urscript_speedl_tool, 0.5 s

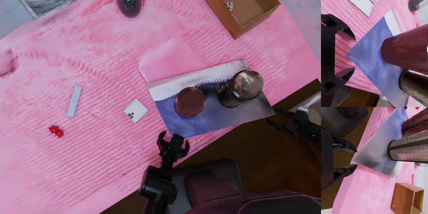R 512 1149 98, -51 77 39, 60 0 80, 45. L 74 1171 9, 25 79 56, 91 0 -41, 94. Camera 1183, 0 99 12, 100 0 0

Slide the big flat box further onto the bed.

speedl(in_tool([0.026, 0.020, 0.025, 0.04, 0.01, -0.05]), a=5) # right
rq_move(131) # right
speedl(in_tool([0.013, -0.008, 0.013, 0.03, 0.00, -0.03]), a=5) # left
rq_move(0) # left
